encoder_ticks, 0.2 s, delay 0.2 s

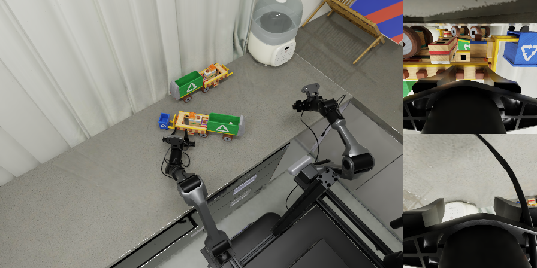R joints -22 61 -55 -5 47 5, 269 -421 198, 62 -25 -74, 37 93 0, 77. L joints -5 132 -77 47 -57 -28, 557 121 71, 70 -72 -1, 72 70 0, 45. Camera -135 486 1302, 43 -30 -85, -58 -81 0
1799,2745,1423,1990,2586,2100,77,1989,3551,1172,2583,1400,1731,45

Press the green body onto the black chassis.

1799,2745,1423,1990,2586,2100,78,1962,3541,1208,2553,1380,1763,0
